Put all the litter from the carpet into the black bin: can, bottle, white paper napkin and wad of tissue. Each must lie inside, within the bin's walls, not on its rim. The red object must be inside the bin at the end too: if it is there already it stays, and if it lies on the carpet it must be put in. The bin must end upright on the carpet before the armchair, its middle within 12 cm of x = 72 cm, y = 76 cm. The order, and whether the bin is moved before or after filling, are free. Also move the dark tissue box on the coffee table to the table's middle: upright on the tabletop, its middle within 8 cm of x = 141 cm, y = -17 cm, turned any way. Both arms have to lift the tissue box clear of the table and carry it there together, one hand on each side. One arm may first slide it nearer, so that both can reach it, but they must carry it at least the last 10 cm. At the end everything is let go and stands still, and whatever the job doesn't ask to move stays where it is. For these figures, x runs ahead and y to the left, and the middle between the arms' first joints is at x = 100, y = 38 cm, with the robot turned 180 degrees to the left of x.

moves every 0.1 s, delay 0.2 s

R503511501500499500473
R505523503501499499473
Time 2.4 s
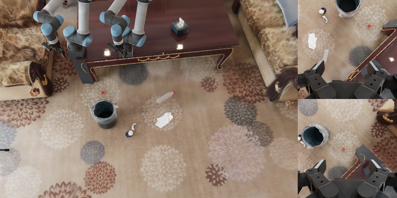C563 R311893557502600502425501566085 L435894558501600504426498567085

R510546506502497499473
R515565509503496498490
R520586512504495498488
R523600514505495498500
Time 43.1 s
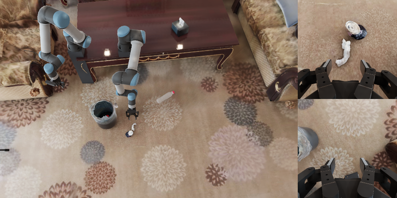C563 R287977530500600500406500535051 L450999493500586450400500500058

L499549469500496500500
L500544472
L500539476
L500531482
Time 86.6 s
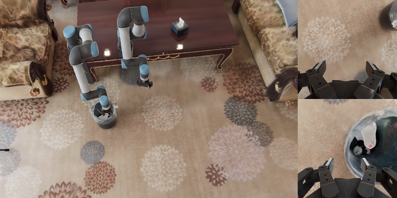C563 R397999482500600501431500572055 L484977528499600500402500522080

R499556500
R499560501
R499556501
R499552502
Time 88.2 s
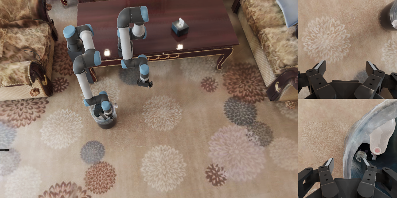C563 R397999482500600501431500572055 L484977528499600500402499522080

hold
hold
R500498499
R500498499
R500498499
R500498499
R500498498
R500498498
R500498499
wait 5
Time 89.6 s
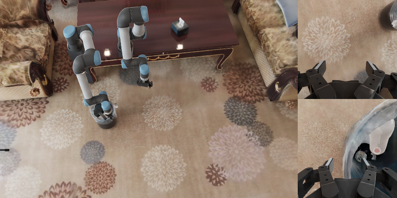C563 R397999482500600501431500572055 L484977528499600500402499522080

hold
R500501500500500500460 L505497508500503500500
R500500500500500500460 L510494516500505500500
R500500500500500500460 L524485536500512500500
L535476554500518500500
R500500500500500500460 L546469571500524500500
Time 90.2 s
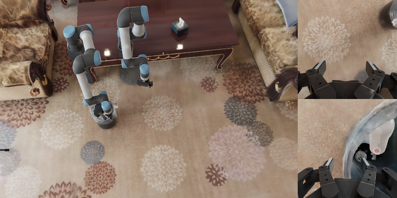C563 R397999482500600501431500572048 L485976529499600500403499524080

R500499500500500500475 L553464582500528500500
R500498500500500500485 L557461589499530500500
R500498500500500500485 L559460593499531500500
R500493500 L561461595499532500500
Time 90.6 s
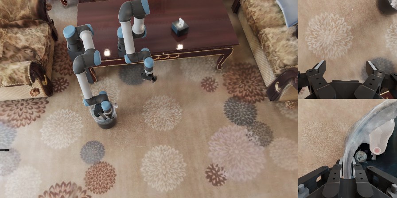C563 R397999482500600501431500572010 L495970544499600500409499541080

R500489500 L561461597499533501500
R496475503 L562463597500534502500
R491462506 L562465598500535503500
R472462518 L562467598500536505500
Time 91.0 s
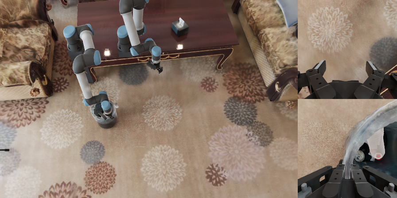C563 R397999482500600501431500572005 L511961566499600500423499564080

R455465529 L563468597500537506500
R438475540 L564470597499537507500
R427484547 L565471597499538508500
R420491552 L566473597500539509500
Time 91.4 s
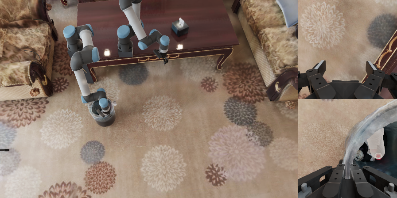C563 R391999486500600501431499572005 L527953589495600502445496584080

R416494555 L567476598500540510500
R415496556 L568478598501541511500
R414497557 L568481599501541512500
R414497557 L569483599501542513500
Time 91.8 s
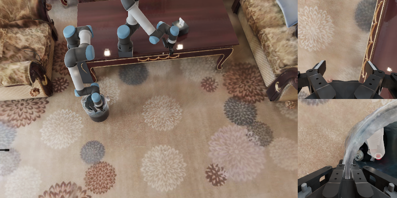C563 R373999498500600501431499572005 L543947612489599505476493597080

R414498557 L569485600502543514500
R414498557 L570488600502544515500
R414498557 L570490600503545516500
R414498557 L571492600504545517500
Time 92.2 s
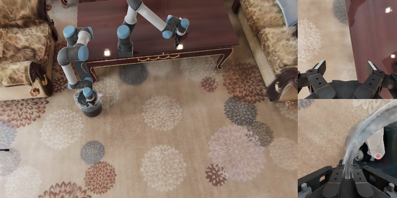C563 R352999512500600501431500572005 L560943635481598512511490599080

R414498556 L571494599504546518500
R416498555 L568496595505544518500
R418499556 L565498590505542518500
R423500554 L557499579505537516500
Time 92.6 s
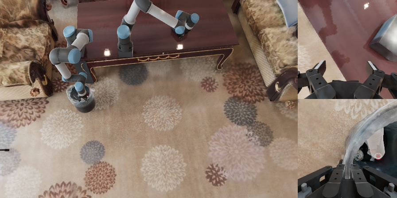C563 R331999526500600500431500572005 L577942658475594524548491587080

R427501552 L550500568504533514500
R435506547 L539500553503525511500
R442512542 L530500540502519509500
R455521533 L520500526502512506500
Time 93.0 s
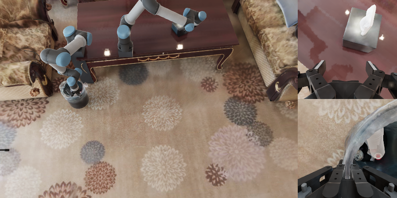C563 R312999539500600500431500572005 L592942677472589536575496567080

R466529526 L512500516501507503500
R478533518 L507500509501504502500
R487534512 L504499505
R494529508 L502499503
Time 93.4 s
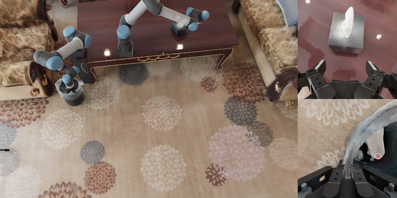C563 R300999547500600500431500572005 L598942684472587541582500557080

R497524505 L501499502
R499517503
R500512502
R500507502
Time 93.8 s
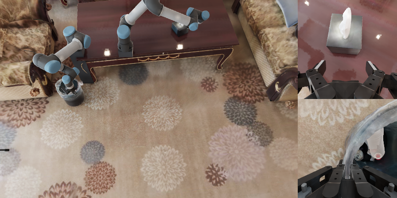C563 R298999549500600500431500572005 L598942685472586542583500556080

R501505502
R501503502
R501503502
R501502502
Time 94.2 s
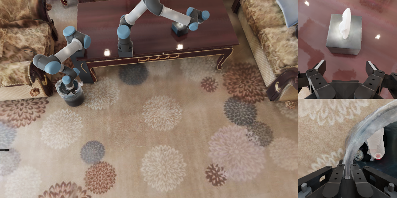C563 R298999549500600500431500572005 L598942685472586542583500555080

R500502501
hold
hold
hold
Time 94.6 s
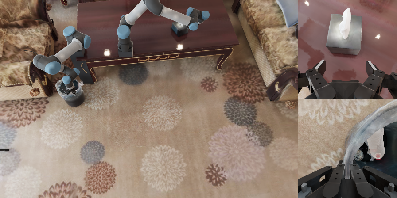C563 R298999550500600501431500572005 L598942685472586542583500556080

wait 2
R500499500500500500540 L500500500500500500490
R500499500500500500540 L500500500500500500490
R500499500500500500540 L500500500500500500490
R500499500500500500540
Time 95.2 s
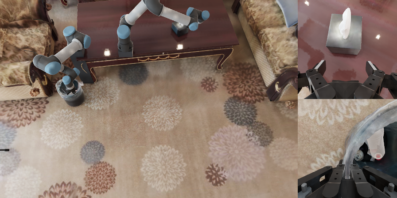C563 R298999550500600501431500572005 L598942685472586542583500556080

R500498500500500500534
R500498500500500500518
R500490500499500500505
R500482499499500500505
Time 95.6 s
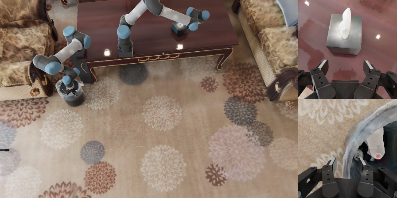C563 R298999550500600501431500572045 L598942685472586542583500556070

R500459499
R500438499
R502417500
R503403501500499500500
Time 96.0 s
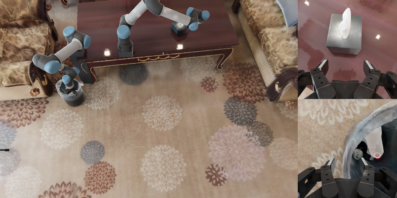C563 R298999550500600500431500572050 L598942685472586542583500556070

R509395503500497500500
R514391505500496500500
R522390509500494500500
R528391512500492500500
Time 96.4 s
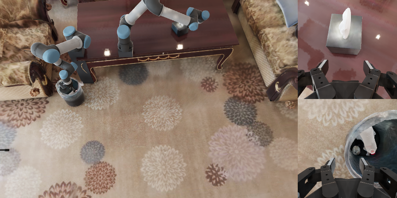C563 R298999550500600500431500572050 L598942685472586542583500556070

R534393514500490500500
R538394516500489500500
R541395517500488500500 L499509498500501500500
R542396518500488500500 L498518497500502500500
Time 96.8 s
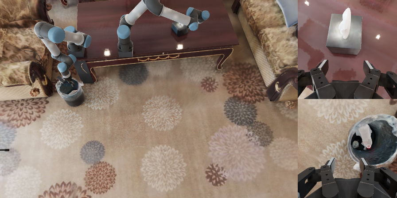C563 R304999551500600500426500568050 L598942685472586542583500556070

R543396518500488500500 L495536495500504500500
R543396519500488500500 L493552492500506500500
R543396518500488500500 L490562495500506500500
R543395518500488500500 L488567499500506500500
